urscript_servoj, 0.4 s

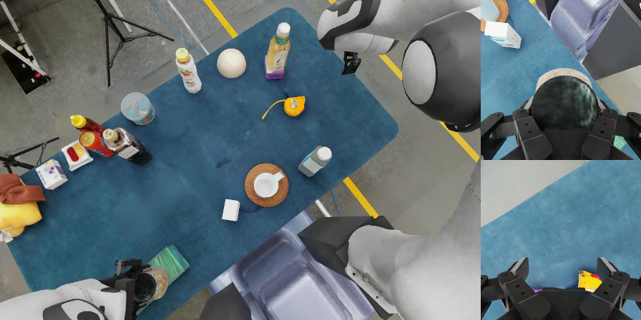R joints -15 40 -15 -114 19 152 29, 506 -565 180, -1 -2 -100, -88 47 0, 85. L joints 22 -7 -11 -165 -24 141 114, 280 273 273, -19 -27 -94, -81 59 -1, 64. Camera 276 -6 985, 17 -12 -98, -57 -82 0
servoj([-0.2603, 0.6929, -0.2689, -1.9979, 0.3264, 2.6541, 0.5096]) # right
rq_move(0) # right
servoj([0.3856, -0.1271, -0.1912, -2.8869, -0.4247, 2.4665, 1.9853]) # left
rq_move(63) # left

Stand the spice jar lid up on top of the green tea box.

servoj([0.4672, 0.0287, -0.1085, -2.8282, -0.3682, 2.5362, 2.0697]) # left
rq_move(183) # left
